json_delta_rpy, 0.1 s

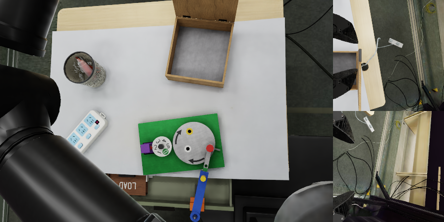R 486 -335 195, 79 22 -57, 27 -96 0, 92. L 535 311 312, 35 -7 -93, -17 -99 1, 51. Camera 147 216 865, 10 17 -98, 3 -99 -17

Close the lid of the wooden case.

{"left": {"grip": 0.57}}
